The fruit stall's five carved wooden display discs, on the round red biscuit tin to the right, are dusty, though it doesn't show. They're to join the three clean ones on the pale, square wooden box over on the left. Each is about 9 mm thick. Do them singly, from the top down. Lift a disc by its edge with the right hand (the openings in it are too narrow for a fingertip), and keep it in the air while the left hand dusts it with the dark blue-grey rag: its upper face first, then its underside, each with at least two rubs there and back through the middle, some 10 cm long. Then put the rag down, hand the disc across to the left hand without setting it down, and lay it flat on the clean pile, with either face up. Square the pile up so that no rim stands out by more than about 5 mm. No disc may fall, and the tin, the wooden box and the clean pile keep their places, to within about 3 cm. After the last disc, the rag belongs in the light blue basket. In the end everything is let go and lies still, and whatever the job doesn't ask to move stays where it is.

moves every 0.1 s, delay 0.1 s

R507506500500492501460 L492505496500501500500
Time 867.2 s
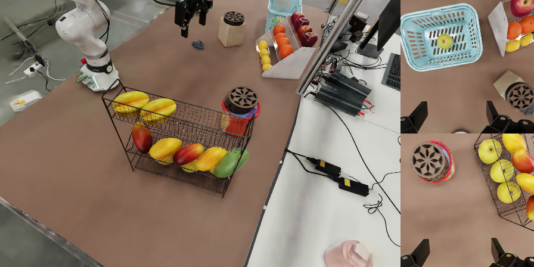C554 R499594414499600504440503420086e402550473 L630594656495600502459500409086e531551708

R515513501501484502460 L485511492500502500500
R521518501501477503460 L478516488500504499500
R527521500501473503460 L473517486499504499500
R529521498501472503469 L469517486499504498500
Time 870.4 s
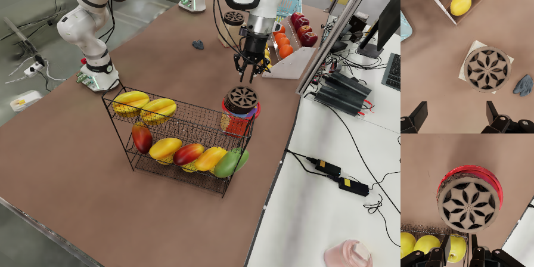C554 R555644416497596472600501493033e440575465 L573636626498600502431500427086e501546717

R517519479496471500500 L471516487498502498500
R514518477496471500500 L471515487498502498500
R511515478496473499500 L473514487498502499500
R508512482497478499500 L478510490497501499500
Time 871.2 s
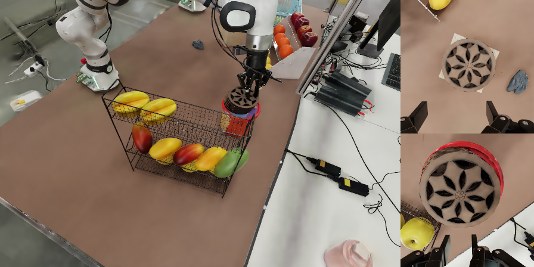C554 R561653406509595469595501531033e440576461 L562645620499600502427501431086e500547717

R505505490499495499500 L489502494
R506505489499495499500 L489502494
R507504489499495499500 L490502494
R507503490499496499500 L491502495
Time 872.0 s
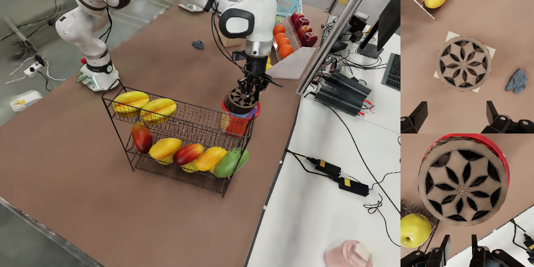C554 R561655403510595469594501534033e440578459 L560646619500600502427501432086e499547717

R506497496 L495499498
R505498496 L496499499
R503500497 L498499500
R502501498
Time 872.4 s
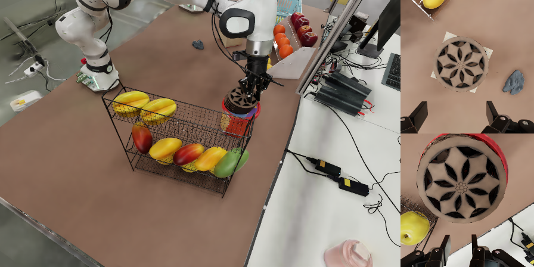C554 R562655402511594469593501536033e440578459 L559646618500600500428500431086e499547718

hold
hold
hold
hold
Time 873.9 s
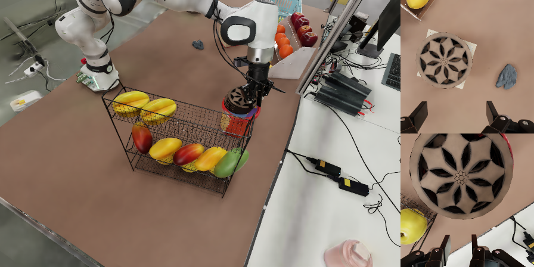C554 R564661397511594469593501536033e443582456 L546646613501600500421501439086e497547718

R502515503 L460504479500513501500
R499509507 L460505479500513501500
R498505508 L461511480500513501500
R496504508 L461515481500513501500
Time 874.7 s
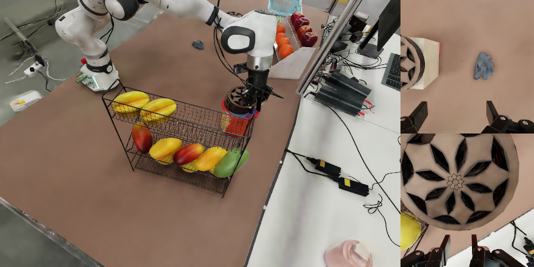C554 R565666398512594469592501538033e444585456 L523654604501600499409500458086e498547715

R494499504 L472539499501514501500
R494499505 L473540500501514501500
R494499504 L473540500501514501500
R494498503 L474540500500514500500
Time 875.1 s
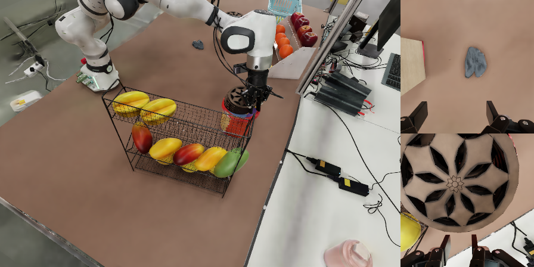C554 R565666399512594469593501538033e443584456 L514666604500600499405499469086e499547712

R495498501 L475540500500515500500
R497498499 L475540500500515499500
R497500502 L484528500501512499500
R498501506 L492517499501508499500
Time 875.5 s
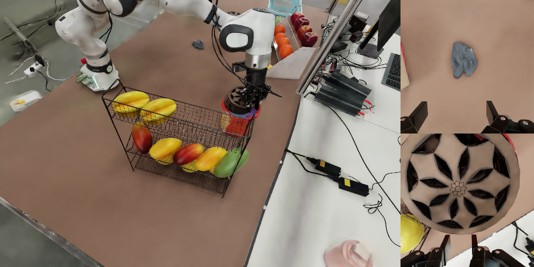C554 R563665399511594468593501537033e442582457 L506677605499600499402499479086e501547708

R497501511 L499507497501506499500
R497501513 L502502497500505499500
R496500514 L502501497500504499500
R495500514 L502501497500504499500
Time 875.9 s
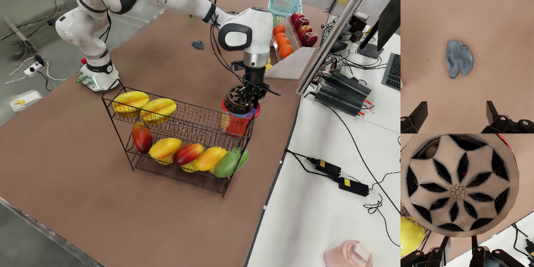C554 R562666402512594468593501536033e441580458 L505678605499600499402499481086e502548706

R495500514 L502501497500503499500
R495500514 L501501498
R495500514 L500500498
R495500514
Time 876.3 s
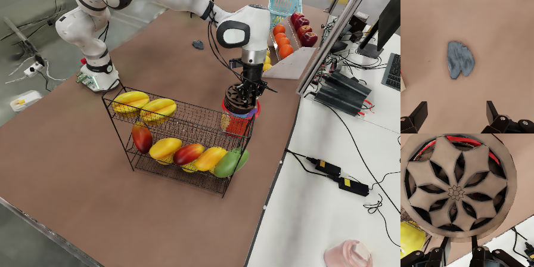C554 R561666406511594468593501536033e440577460 L506679605500600499401500484086e502548705

R496500513 L500499498
R496500513 L500499498
R498499511
R499499509
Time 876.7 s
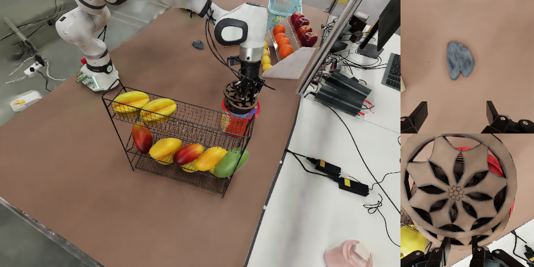C554 R559666410511594468593501536033e438575461 L506679604500600499401500484086e503548705

R500499507
R501500505
R503499501
R504497499
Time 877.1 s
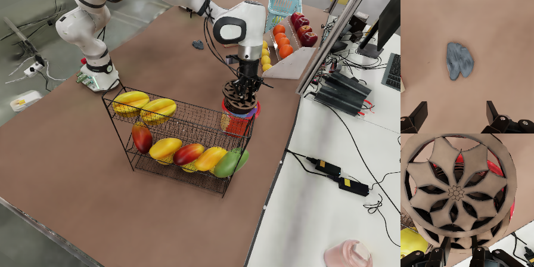C554 R558665411511594468593501536033e437574462 L506679604500600499401499484086e503548705

R504488502
R503481504
R502477506
R501480507
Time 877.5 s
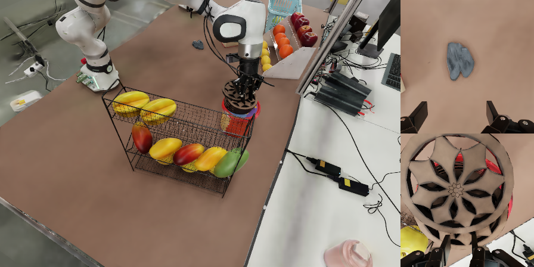C554 R559662411513594467593500536033e436572462 L506679604500600499401499484086e503548705

R498485510
R497490511
R496493512
R496494512
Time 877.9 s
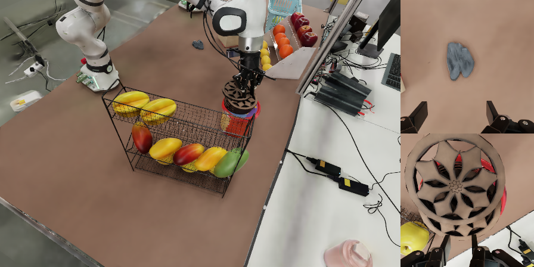C554 R558657413513593467593500537033e435571464 L506679604500600499401499484086e503548705

R496494512
R496493512
R496493512
R497495510
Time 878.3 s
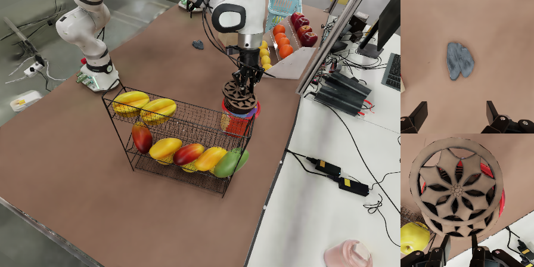C554 R558656414513593467593500537033e434569464 L506679604500600499401499484086e503548705

R498497508
R499499507
R499500506
R500499505
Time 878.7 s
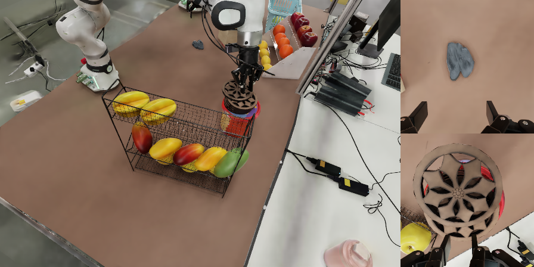C554 R557655416512594467593501537033e433569465 L506679604500600499401499484086e503548705

R502499503
R503498501
R503499499
R503500499
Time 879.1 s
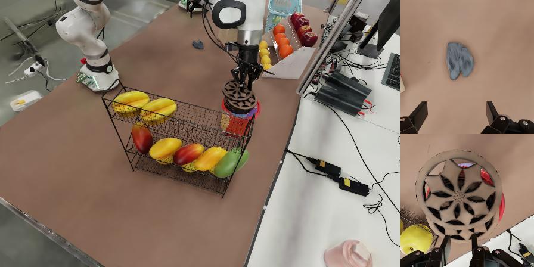C554 R556654417511594468593501536033e433569465 L506679604500600499401499484086e503548705

R503502498
R503503499
R503503500
R503503500
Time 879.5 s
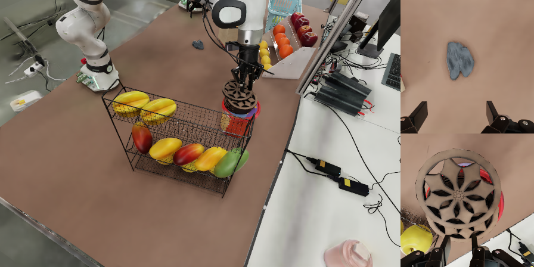C554 R556654417511594468593501536033e433569465 L506679605500600499401499484086e503548705

R502502500
hold
hold
hold
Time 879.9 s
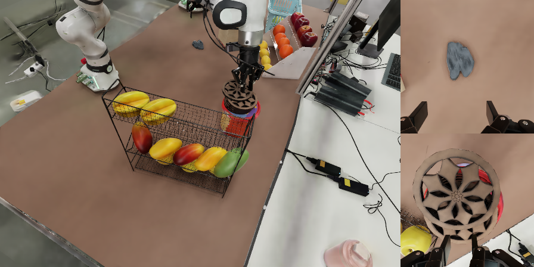C554 R557655417511594469593501536033e434569465 L506679605500600499401499484086e503548705

hold
hold
hold
R497500505495495504500 L500505500
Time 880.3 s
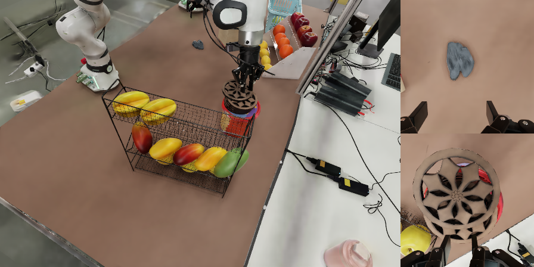C554 R557655417512594468593501537033e434569465 L506679604500600499401499484086e503548705

R494501511490489507500 L500510500
R492501516486485511500 L500515500
R489501519483482512500 L500520499
R487501519481481513500 L500522498
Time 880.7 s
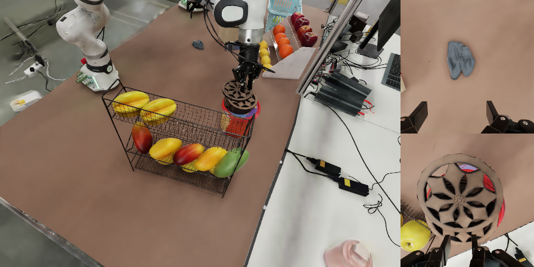C554 R557656421509592462587511547033e435569467 L506680605500600501401500485086e504548703

R485499517481481513500 L500524496
R482497515480481513500 L500524496
R481495514480481513500 L500524496
R480494514480480513500 L500524497498498501500
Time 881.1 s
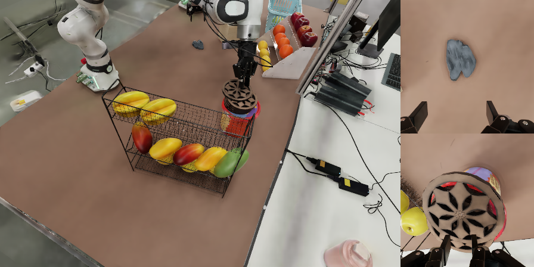C554 R555658427506586449574530560033e435569471 L506686605500600502401501485086e507549699

R480494514481480513500 L500524497497498500500
R480493514481480513500 L500524497497498500500
R480493514481480513500 L499524497497499501500
R480493514480480513500 L498523498497499501500
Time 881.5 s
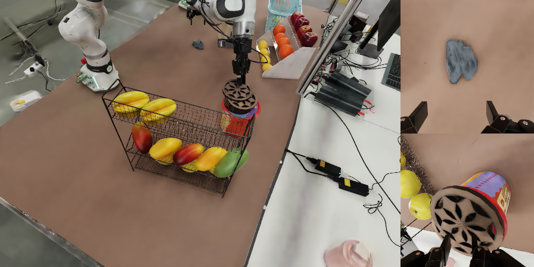C554 R552658432506578437556549566033e434567476 L507691605501600502401501484086e510550695

R480493515480480513500 L498523498497499501500
R481493516480480512517 L498523498497499501500
R482493516481479512517 L497523499497499501500
R482494515481479512514 L497523499497499501500
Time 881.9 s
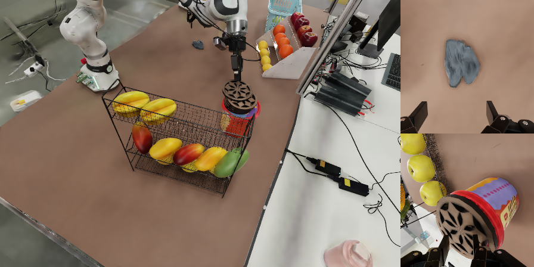C554 R550659438510567427536566566045e433565479 L507696604501600502401501483086e513552691

R482494515481479512505 L496523499497499502500
R483496515481479512500 L495522498497499502500
R483497516481479512500 L495522498497499502500
R486496512486484509500 L495516498497499501500
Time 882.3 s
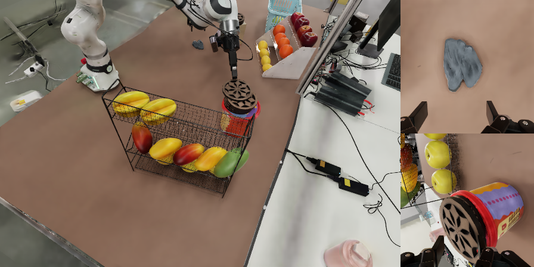C554 R547660443517556419514580559050e431564483 L508702605501600502401501483086e516554687

R487496511487485508500 L494515498497499501500
R489495509487486507500 L494513497497499501500
R489495508487486507500 L494513496497499502500
R490495507490489505500 L494510496497499502500
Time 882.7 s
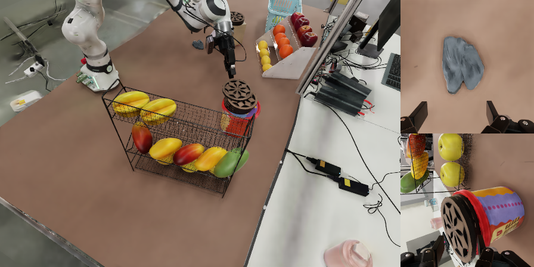C554 R545661446522550416500586551050e430563484 L508705605501600502402502482086e517555685

R491495507491490504500 L495510495497499502500
R492494507491489504500 L495510495497499502500
R492495507490488505500 L494510494497500501500
R491496509490488505500 L494510494497500502500
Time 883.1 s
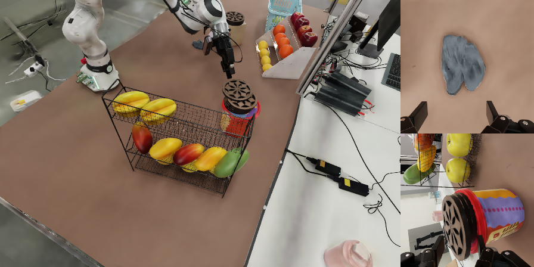C554 R544662447527546415492589545050e430563485 L508707606501600503402502482086e518556683

R491496508491490504500 L493509494497500502500
R492494506493492502500 L493507493496499502500
R494492503495494501500 L494505493496499502500
R495491502496495500500 L494503494497499502500
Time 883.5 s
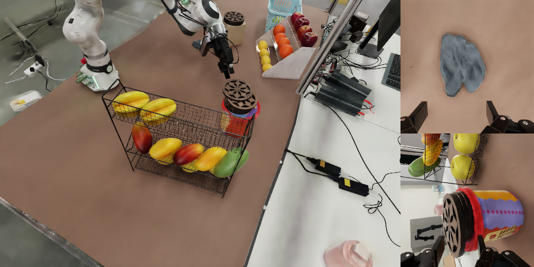C554 R543663449530543415486590540050e430563486 L508709605501600502402502482086e519557682

R495491501497496499500 L494502494497500502500
R495491501497496499500 L494502494497500501500
R495493501498497499500 L495502495
R496496501 L496502498
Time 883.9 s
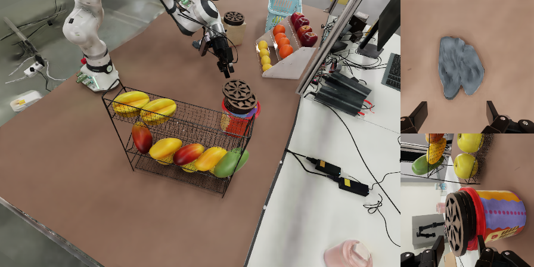C554 R543661449532541414484591537050e428562486 L507709604500600501402501482086e519557681

R498498501 L498501499
hold
R502503501
R503504501
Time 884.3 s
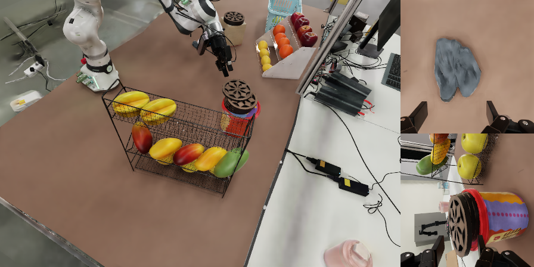C554 R541660449532539414484592536050e427560487 L506710604500600500402500482086e519557681

R503504501
R503503501
R503503500
R502502500
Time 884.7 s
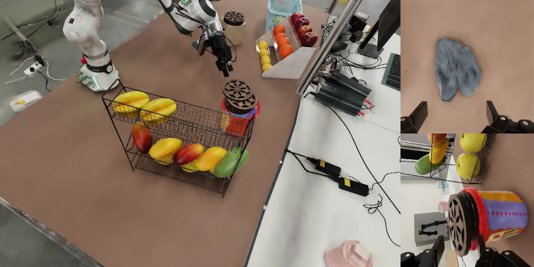C554 R542661449533540415485592537050e427561487 L506710604500600500402500482086e519557681

R502502500
R502502500
R503506498492500498500 L501512501
R504509495485500495500 L501524501
R504513493478501492500 L500530500
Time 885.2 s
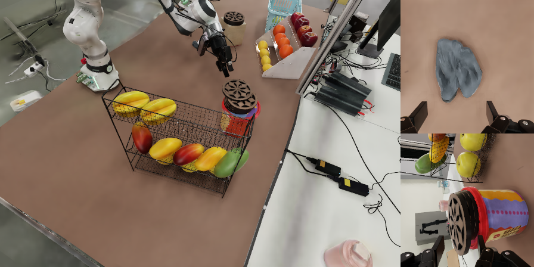C554 R542661449534537414486593535050e428562487 L507710604501600500402501482086e519558680

R503516494475502491500 L498532498
R504516495474502490500 L499524490
R506513495474502490500 L500515481
R510506488481502492500 L502508472
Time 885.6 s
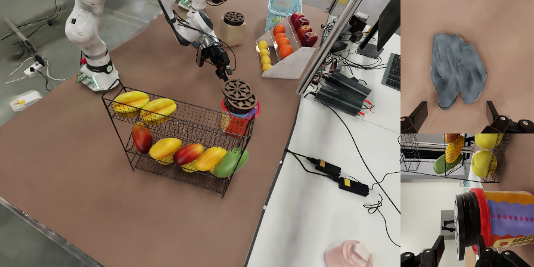C554 R542667447537511408495599510050e437570490 L507718604501600500402501482086e521562674

R513500480488502495500 L503504468
R513494479494502497500 L503503472
R510489480496502498500 L504504477
R506490488498502499500 L503504485
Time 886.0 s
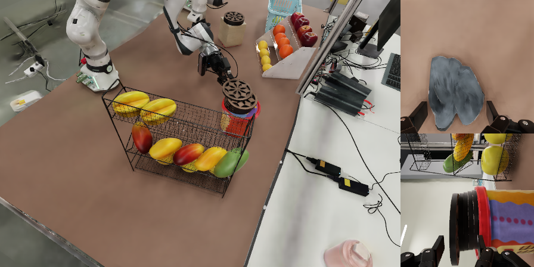C554 R545668442537501407499600501050e443576492 L507718596500600497402499481086e523564671

R503494493 L503504491
R502497497 L502503496
R502498497 L502503498
R502498497 L502502499
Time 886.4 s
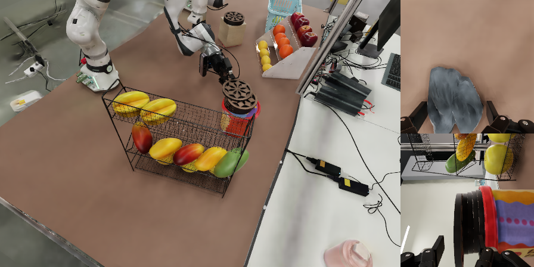C554 R546667441537500407500600500050e443576492 L508719594500600498402499481086e523566669

R502498497 L502502498
R501498497 L501501498
R501498497
R501499497499501501460 L500500500500500501460
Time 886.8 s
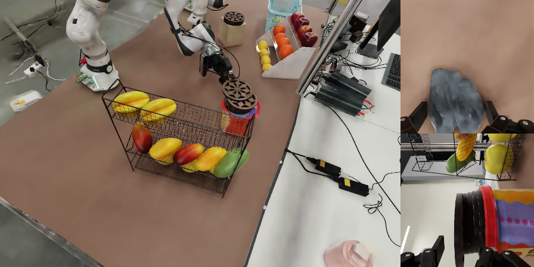C554 R546667440537500407500600500050e443576491 L508719593501600500402500482086e523566669

R501499498499501501460 L500500500500500501460
R501500499499501501460 L500500501500500501460
R500500501499501501463 L499498502500499501460
R500499501499501501472 L499499503500499501460
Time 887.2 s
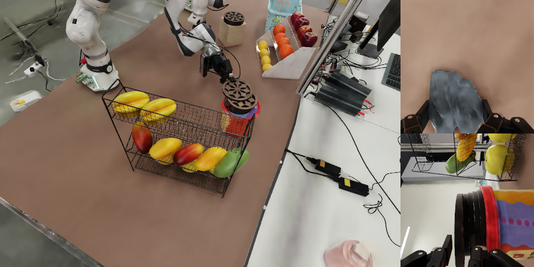C554 R547667439536500407500600500018e444576491 L509719593501600500402501482075e523566669

R499499501499501501482 L499498503500499501460
R499501501500500501489 L499498503
R498501500500500500489 L499498503
R498500500500500500489 L499498503
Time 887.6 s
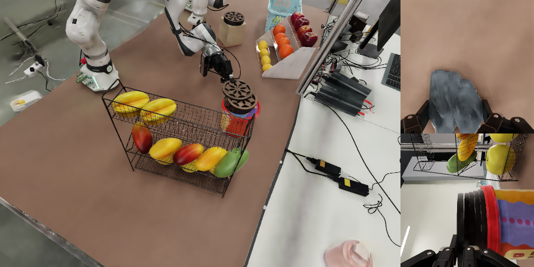C554 R547666440536500407499600499011e444576491 L509719593501600500402501482075e524567669

L499498503
L499498503
L499498503
L499498503
R498494501 L499483503
R498489502 L499468502
R498488502 L501468503
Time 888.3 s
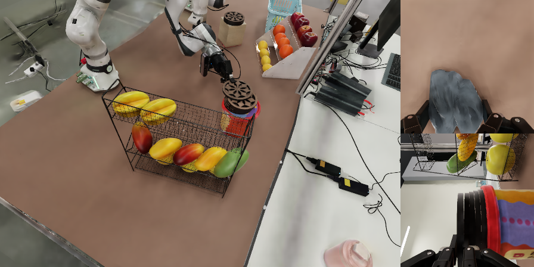C554 R547666440536500407499600499011e444576491 L508717592499600500402499481075e523565670

R492484514 L503465503500498499490
R486480527 L503467505500495498490
R481478536 L502469506500493498490
R476480543500499500490 L502469506500491498490
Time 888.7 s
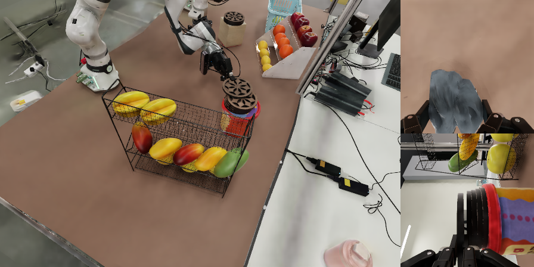C554 R546664445537499407499600499011e443575492 L508709592499600500402499478075e522561675

R474483546500497500490 L502469506500488499490
R473486544500495500490 L502469505500487499490
R472489542500494500490 L503469505499485498490
R471490541501493499490 L503469504499485498490
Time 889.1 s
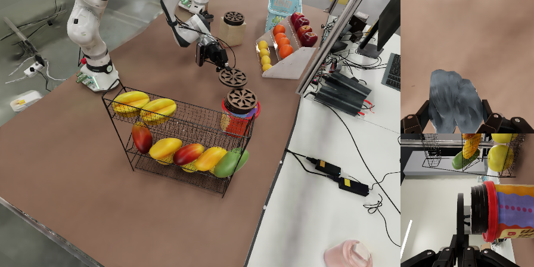C554 R541663460542499409498600498011e439572496 L508701592498600500405498468075e519558681

R471491540501493498490 L502470505500485498490
R471493540502492497490 L502469505500485498490
R471496541502492497490 L502469504500484498490
R472497539502492497490 L503470503499484498490
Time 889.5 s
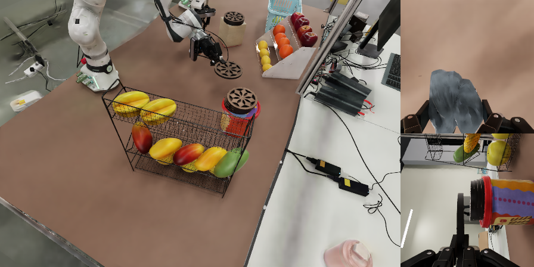C554 R536663473550500413497600498011e435569500 L508693592498600500410498456075e516554686

R472499539501492497490 L504470501499484498490
R473501539501492497490 L504471499500484498490
R474502538501492497490 L504472498500485498490
R474503539502492497490 L505472494500485498490
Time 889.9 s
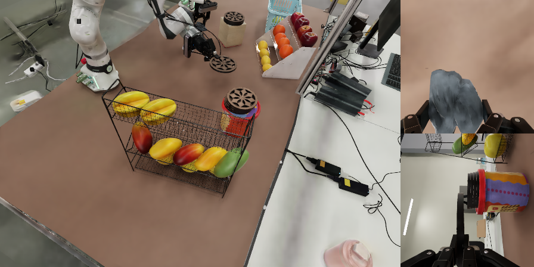C554 R530666486558500419497600498011e433568504 L508686593499600500417499444075e513552690

R475504539502492497490 L506473489499485499490
R476504538502492497490 L506474486499486499490
R476504538502492497490 L507477483500486499490
R476506538501492497490 L509480480500485499490
